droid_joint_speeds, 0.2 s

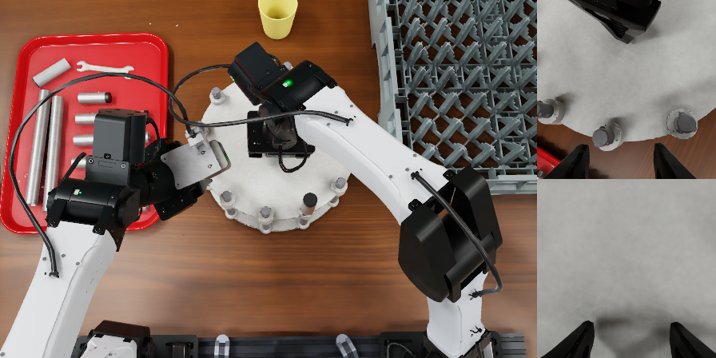R joints 39 118 101 -65 1 38, 335 18 118, 11 8 -99, 0 -100 -8, 47. L joints -8 67 50 -42 24 51, 273 139 177, 40 -48 -78, -88 -44 -18, 40. Camera 27 36 915, 30 -1 -95, -1 -100 0

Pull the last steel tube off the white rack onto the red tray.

[0.00, 0.00, 0.00, 0.00, 0.00, -0.02, 0.48, -0.47, -0.65, -0.61, 0.67, -0.02, -0.89, 0.56]
